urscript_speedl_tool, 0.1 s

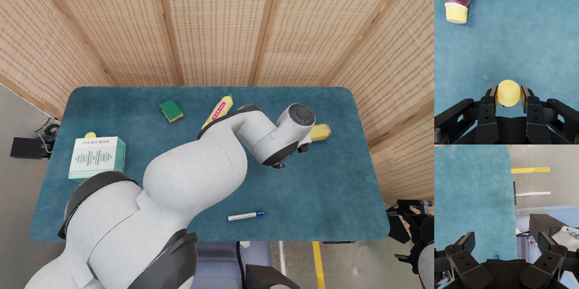R 424 537 -18, 2 100 0, -8 0 -100, 85. L 209 783 250, -1 100 -2, 25 -2 -97, 30. Camera 881, 1 93 36, 100 -1 0

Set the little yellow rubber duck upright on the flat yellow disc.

speedl(in_tool([0.000, 0.000, 0.000, 0.00, 0.00, 0.00]), a=5) # right
rq_move(0) # right
speedl(in_tool([-0.122, -0.072, -0.010, -0.02, 0.04, -0.28]), a=5) # left
rq_move(255) # left
